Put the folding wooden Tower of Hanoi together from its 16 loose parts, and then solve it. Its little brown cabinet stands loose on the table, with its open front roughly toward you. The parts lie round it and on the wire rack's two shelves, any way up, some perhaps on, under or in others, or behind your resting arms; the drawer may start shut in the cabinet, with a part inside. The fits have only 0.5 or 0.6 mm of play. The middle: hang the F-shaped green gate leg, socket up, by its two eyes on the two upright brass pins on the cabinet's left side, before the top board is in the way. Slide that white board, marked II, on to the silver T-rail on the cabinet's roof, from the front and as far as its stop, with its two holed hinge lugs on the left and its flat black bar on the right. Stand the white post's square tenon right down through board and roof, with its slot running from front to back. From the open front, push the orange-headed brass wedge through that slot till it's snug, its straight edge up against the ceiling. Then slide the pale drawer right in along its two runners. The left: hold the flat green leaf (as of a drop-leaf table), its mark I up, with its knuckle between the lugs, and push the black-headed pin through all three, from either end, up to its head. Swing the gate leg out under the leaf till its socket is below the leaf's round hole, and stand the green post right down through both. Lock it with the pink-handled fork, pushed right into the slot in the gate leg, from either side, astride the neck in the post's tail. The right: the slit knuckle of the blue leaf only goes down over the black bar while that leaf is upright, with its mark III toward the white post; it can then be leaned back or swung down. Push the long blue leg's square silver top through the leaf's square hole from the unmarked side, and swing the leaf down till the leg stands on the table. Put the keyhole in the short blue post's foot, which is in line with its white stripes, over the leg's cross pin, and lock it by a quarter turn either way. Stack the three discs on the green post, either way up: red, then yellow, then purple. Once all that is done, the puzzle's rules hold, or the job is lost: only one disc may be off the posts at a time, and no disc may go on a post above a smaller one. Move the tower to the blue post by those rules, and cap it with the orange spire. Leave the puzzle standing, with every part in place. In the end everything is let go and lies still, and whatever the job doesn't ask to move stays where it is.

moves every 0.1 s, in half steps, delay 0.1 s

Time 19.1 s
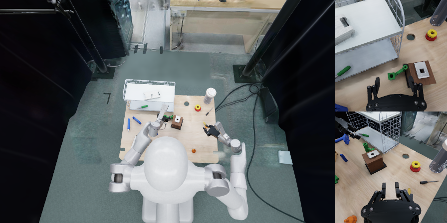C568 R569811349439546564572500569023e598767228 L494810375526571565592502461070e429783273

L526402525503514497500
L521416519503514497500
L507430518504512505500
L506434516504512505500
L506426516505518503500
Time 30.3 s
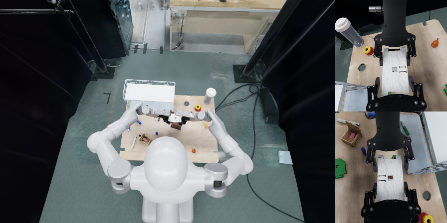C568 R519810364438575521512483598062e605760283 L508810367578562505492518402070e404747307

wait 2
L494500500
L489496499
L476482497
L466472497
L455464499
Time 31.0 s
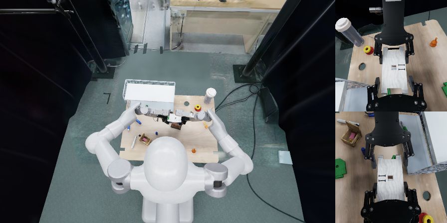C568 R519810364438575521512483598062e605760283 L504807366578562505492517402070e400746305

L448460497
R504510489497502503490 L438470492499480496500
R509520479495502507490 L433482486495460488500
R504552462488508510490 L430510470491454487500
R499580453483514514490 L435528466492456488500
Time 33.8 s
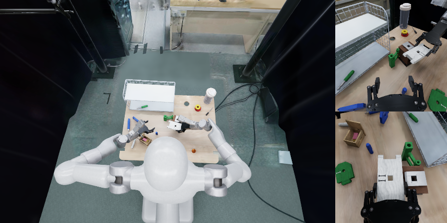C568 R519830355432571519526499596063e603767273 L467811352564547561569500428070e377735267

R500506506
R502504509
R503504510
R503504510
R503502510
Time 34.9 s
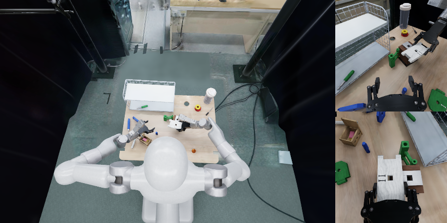C568 R520831357432571519526499596062e602767275 L467811352564547561569500428070e377735267

R502500509
R503500510
R503500510
R502500512
R502500512
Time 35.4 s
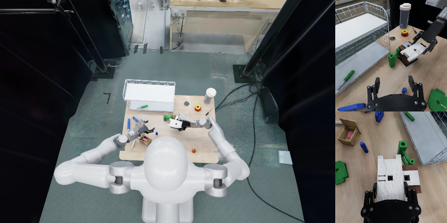C568 R520831359432571519526499596062e601767276 L467811352564547561569500428070e377735267

R502500509
R502500509501502502500
R502500509
R502500509
R501500504
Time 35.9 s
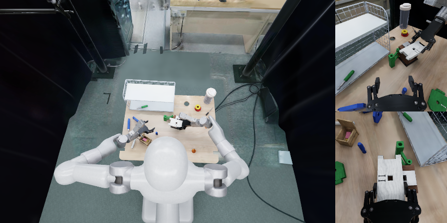C568 R521831361432570520527499596062e601767277 L467811352564547561569500428070e377735267

hold
hold
hold
R500502503500500500514
R500502506500500500509
R502502512502498499507
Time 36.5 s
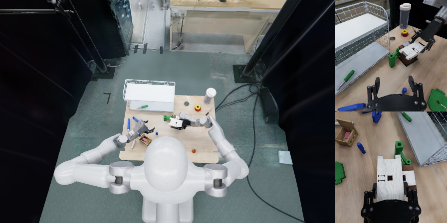C568 R521831362432570520527499596069e600767278 L467811352564547561569500428070e377735267

R503500516
R504498520
R504498520
R504500517
R504500517
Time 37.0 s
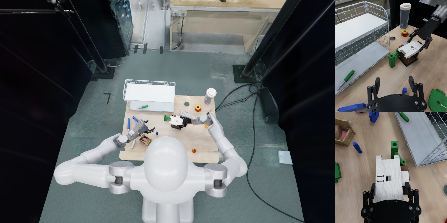C568 R522831366432570520526498596071e599767281 L467811352564547561569500428070e377735267

R506500519
R504500520
R504500520
R504500517
R502500509
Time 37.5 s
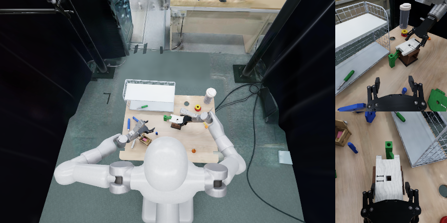C568 R523831370432570520526498596071e597767284 L467811352564547561569500428070e377735267

hold
hold
hold
R503496497 L487502488500498500463
R506492495 L475506474500498500463
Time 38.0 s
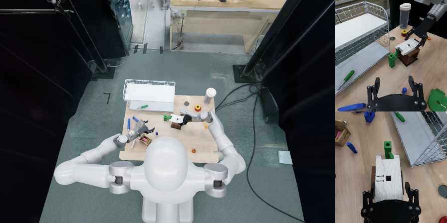C568 R523831370432570520526498597071e598766283 L466811352563547561569500428060e376735266

R521478487 L447534456500488500474
R534468481 L426558447498476501492
R556468473500506503500 L415580434494472502500
R568474466501510504500 L415582431496472501500
R586486456504520507500 L415584425496472501500
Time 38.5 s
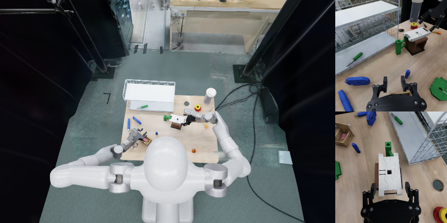C568 R532823366431568523530497595071e605762275 L448824339550547573582501443034e376733261

R593490452506530513500 L418582423496472501500
R598500445505534515500 L424580420496472501500
R592502445503532513500e534468392 L427576420496472501500
R584498447503530513500e524466401 L440564430496476501500
R576496451503530516500 L451552442496478501500e512532471
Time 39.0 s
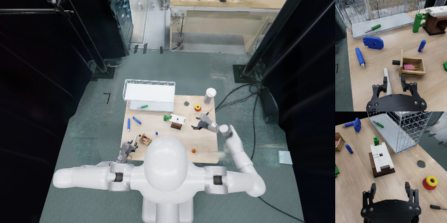C568 R554817359432555549556496583071e616754253 L429843321531549582594500465034e377739257

R569494452500528513500 L473536471498484501500e510528475
R562488455501524510500 L485526492498488501500
R543486461501516507500 L495510504500494500500
R531488466500512506500 L497502503
R517490477498506504500
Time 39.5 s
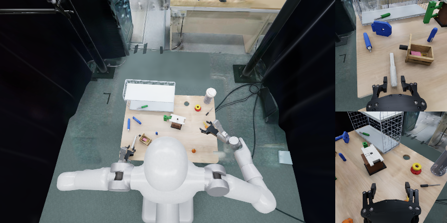C568 R568811351439546564572499570071e619746238 L425848317524550583596500473034e379744254

R509494482
R502496490
R500500494e496504493
Re495508494
hold
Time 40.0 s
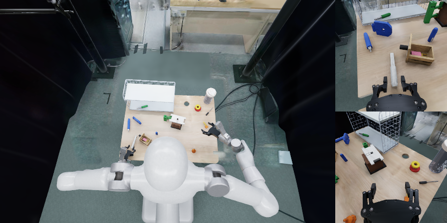C568 R569811349439547564572500569071e620743236 L425848318523550583596500473034e379744254

hold
hold
L501494502497500500500
L504488505496500501500
L506480500487500503500
L506476498478498505500
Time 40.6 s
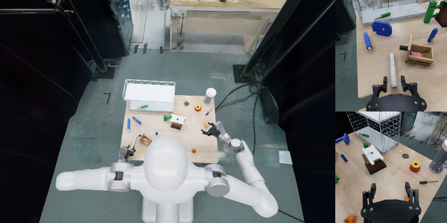C568 R569811349439547564572500569071e619744235 L426847317522555581596500474034e378740255

L498484486475498508500
L492494475475500508500
L491504477481500506500
L494506484488500502500
L499506490
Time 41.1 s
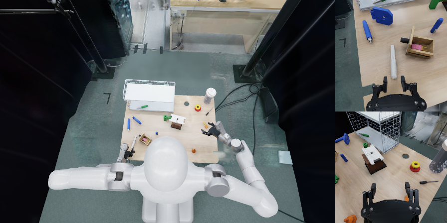C568 R569811349439547564572500569071e619744235 L424846313517570570597500475034e375732256

L500502497
hold
hold
L504508507
L506516516
L508524525
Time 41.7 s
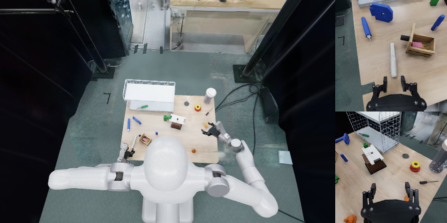C568 R569811349439547564572500569071e619744235 L424849314518570569597500475034e376734256

L509528529
L508524528
L508520525
L506512516
L503508510
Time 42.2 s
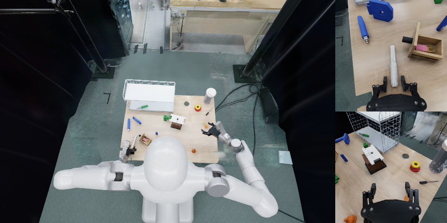C568 R569811349439547564572500569071e619744235 L426854319518570569597500475034e377739257

L501504504500502500467
L503500503500502500467
L501500502500500500479
L500500503500500500485
L501500502500500500485
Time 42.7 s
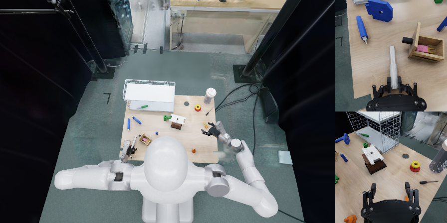C568 R569811349439547564572500569071e619744235 L426854320518570569597500475016e377739257

L501500502500500500485
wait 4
L500492500
L500486500
L497466500
L497450500
L495438512515508511490
L494434524528518521490
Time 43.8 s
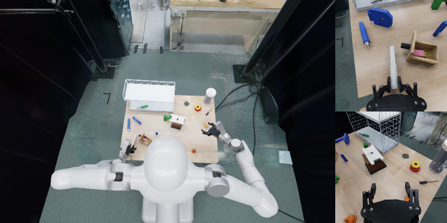C568 R569811349439547564572500569071e619744235 L426843322518566573595507471016e376734257

L495426546536522527490
L492420565542524530490
L504416573546524532490
L512418569544524533490
L527418566546524532490
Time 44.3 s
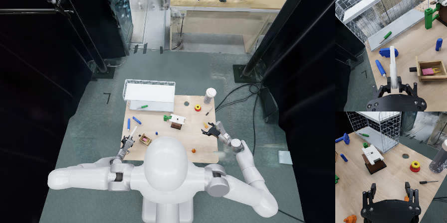C568 R569811349439547564572500569071e619744235 L428822338521539590579547461016e375732258

L539416567547526534490
L547418565548526535490
L552416564551528535490
L561420559550528534490
L565424555550528534490e511536504
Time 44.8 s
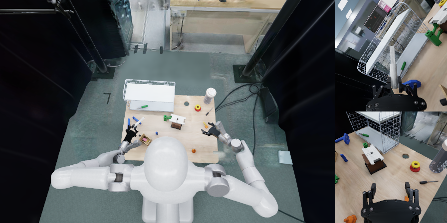C568 R569811349439547564572500569071e619744235 L440803352536510593551581471016e376736261

L574430550550528534490e514540507
L573440543547528534490
L579442538547530534490
L579446538547530534490
L584454531544532533490
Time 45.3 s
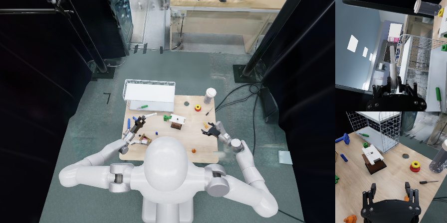C568 R569811349439547564572500569071e619744235 L461787362562487578518598502016e380745266

L584458528544532533490
L585466522544534533490e528534542
L587474518544534533490e530534548
L584480518544534533490
L584484512545536535490
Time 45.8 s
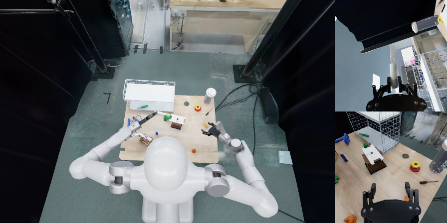C568 R569811349439547564572500569071e619744235 L486780366589486544492589544016e388752280

L582494509545536535490
L579498506543538535490
L576508506542540537490
L570512506545540538490
L565520505545540538490
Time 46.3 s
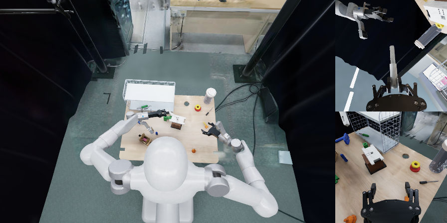C568 R569811349439547564572500569071e619744235 L504783367599505511488563576016e398751297

L561526506545540540490
L553536510548542544490
L547542509548544544490
L534552513549544545490
L524560516549544548490
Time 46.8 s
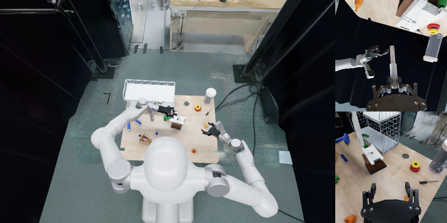C568 R569811349439547564572500569071e619744235 L516794368588545485506522597016e413744315

L511552517541536542490
L509540513533530532490
L502532509521520522490
L504524505513512512490e527464519
L500514503505504506490e513470512
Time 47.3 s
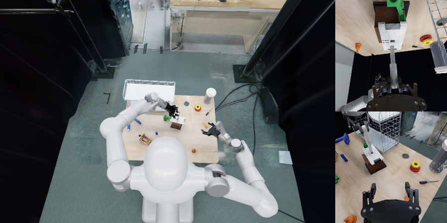C568 R569811349439547564572500569071e619744235 L519804370570569481526501597016e425736324

L494508505502502506490
L497504503
L497502500
hold
hold
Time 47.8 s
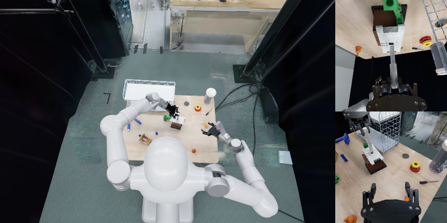C568 R569811349439547564572500569071e619744235 L518805371568571481526500596016e426733325

L497502500
L496502498
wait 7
L500504500500500497490
L500508500499498493490
L500512500
L500510500e507486505
L501506502e511480509
L497508503
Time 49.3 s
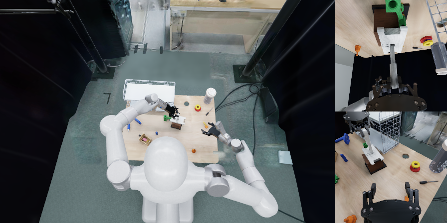C568 R569811349439547564572500569071e619744235 L518806370571568481526500597016e426733325

L500512503
L500516503
L498520501
L500500500500500500490
L500500500
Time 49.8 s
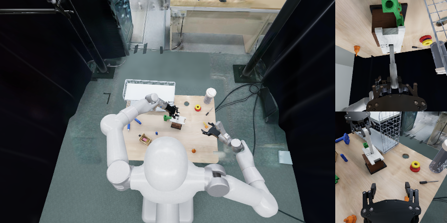C568 R569811349439547564572500569071e619744235 L519806371571568481526499597016e427732325

hold
hold
L497504500
L495506497500500503490
L495506497
L496506498
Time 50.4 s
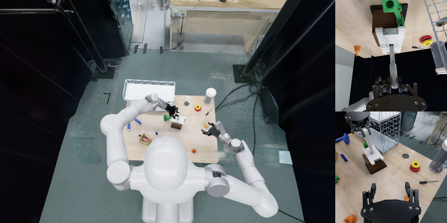C568 R569811349439547564572500569071e619744235 L519806371571568481526499597016e427732325

L496506498
L496506498
L496506498
L496506498
L496506498
L497504500
L497504503
L497504503
L497504503
L497504503
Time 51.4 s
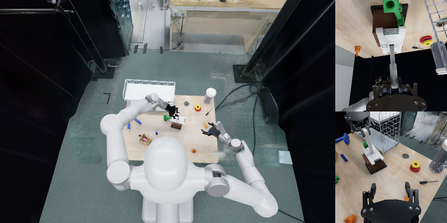C568 R569811349439547564572500569071e619744235 L519806371571568481526500596016e427731325

L496504501
L496504498
L496504498e500488503
L496504495e500488503
L497504497
L500504497
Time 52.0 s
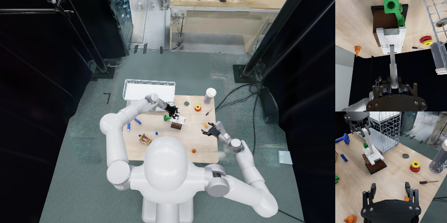C568 R569811349439547564572500569071e619744235 L518806371571568482526499597016e427730326

L500506500
L500506500
L498506501
L497506500
L497506500
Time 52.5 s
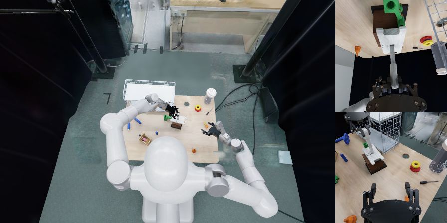C568 R569811349439547564572500569071e619744235 L518806371571568481526500597016e427730326

L500506500
L500506500
L497506500
L497506500
L499506498
L499506498
L497506500
L497508500
L497510500
L497510500
L497510500
L497510500
L497510500
L497510500
L497510500
L497510500
L499510498
L499510498
L496510498
L496510498
L499510498
L499510498
L497510497
L497510497
L499510498
L497510500
L496510498
L497510497
L497510497
L497510497
L497510497
L496510498
L496510498
L497510497
L497510497
L497510497
L496510498
